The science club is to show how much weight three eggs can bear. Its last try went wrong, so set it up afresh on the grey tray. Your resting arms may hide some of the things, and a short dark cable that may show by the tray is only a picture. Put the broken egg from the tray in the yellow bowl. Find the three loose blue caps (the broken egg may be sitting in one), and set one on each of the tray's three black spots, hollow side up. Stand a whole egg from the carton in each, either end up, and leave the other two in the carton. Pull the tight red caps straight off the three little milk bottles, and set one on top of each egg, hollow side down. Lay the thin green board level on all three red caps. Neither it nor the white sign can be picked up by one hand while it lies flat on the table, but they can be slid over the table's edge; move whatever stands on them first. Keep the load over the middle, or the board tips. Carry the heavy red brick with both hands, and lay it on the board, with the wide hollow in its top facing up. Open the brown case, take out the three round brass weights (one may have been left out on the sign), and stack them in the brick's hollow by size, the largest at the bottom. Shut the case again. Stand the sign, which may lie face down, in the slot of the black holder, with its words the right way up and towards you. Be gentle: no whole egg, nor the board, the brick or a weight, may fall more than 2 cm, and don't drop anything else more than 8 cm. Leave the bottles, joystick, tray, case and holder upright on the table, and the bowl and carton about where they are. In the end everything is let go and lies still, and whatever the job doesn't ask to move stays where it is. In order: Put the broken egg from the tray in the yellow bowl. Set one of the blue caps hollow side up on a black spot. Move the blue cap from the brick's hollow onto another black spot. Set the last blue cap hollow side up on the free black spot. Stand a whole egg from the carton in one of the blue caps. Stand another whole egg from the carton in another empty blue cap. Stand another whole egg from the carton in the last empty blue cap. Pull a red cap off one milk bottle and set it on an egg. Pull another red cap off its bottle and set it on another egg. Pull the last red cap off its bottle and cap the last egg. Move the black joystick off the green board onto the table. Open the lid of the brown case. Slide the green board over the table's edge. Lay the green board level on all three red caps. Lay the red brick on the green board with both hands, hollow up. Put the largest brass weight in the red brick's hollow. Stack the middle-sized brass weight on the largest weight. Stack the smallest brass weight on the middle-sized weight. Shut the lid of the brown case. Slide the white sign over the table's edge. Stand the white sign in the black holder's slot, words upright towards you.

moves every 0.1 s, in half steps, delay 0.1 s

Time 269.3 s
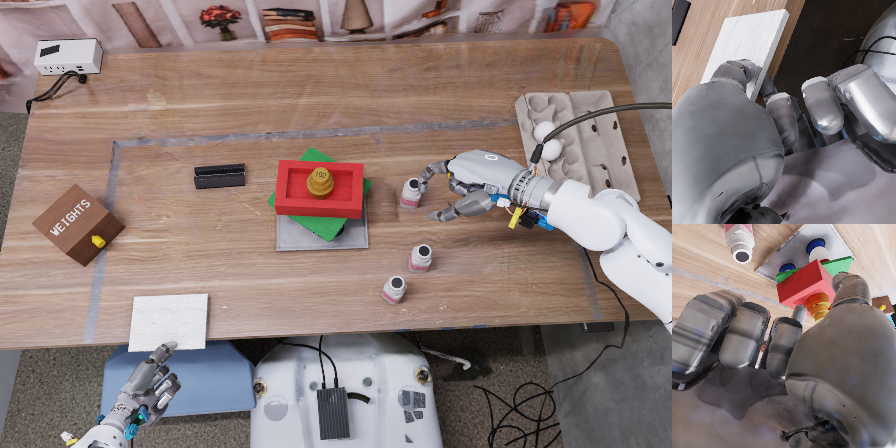C568 R542709342452587488526501404040e629667242 L419758290567506574499600493004e436690167

L496488498
L498502494
L498502496
L498502496
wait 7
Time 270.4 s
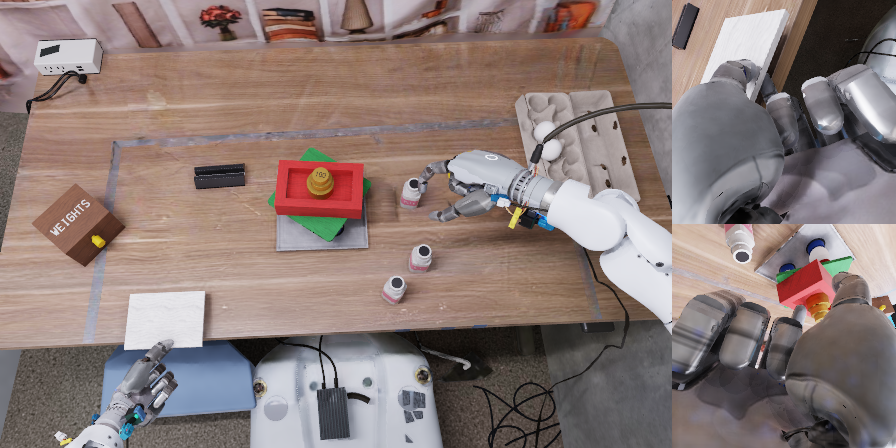C568 R542709342452587488526501404040e629668241 L418755290566506574498600493004e435689167

hold
R473498488516496499500 L519474516507512490499
R444496474534492499500 L536448531512526481499
R414494449546484500500e489546455 L542426549518536477499
R402494440552482498500e485552455 L544422556520540475499e389488556
R395490438556482500500 L548426556518540473499e386482567
